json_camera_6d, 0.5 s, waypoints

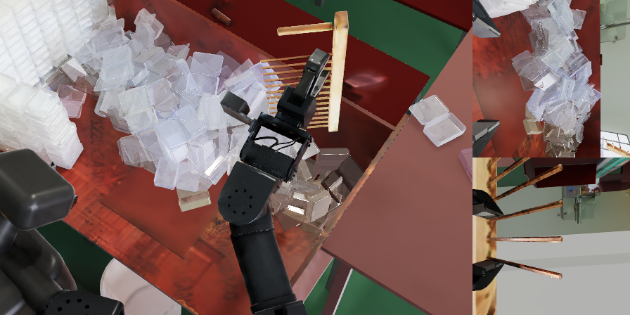R 158 -173 1087, 49 -85 20, -13 -29 -95, 61. L -430 64 1532, 74 -31 59, 62 66 -43, 107. Camera 1457, 0 -56 -83
{"right": {"position": [0.158, -0.173, 1.087], "rotation": [-0.864, -0.434, 0.254, -0.131, -0.294, -0.947], "gripper": 0.061}, "left": {"position": [-0.430, 0.064, 1.532], "rotation": [0.255, -0.683, -0.685, 0.617, 0.660, -0.429], "gripper": 0.107}}

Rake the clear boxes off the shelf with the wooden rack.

{"right": {"position": [0.240, -0.201, 1.067], "rotation": [-0.704, -0.294, 0.647, -0.564, -0.322, -0.760], "gripper": 0.019}, "left": {"position": [-0.430, 0.064, 1.532], "rotation": [0.255, -0.683, -0.685, 0.617, 0.660, -0.429], "gripper": 0.107}}
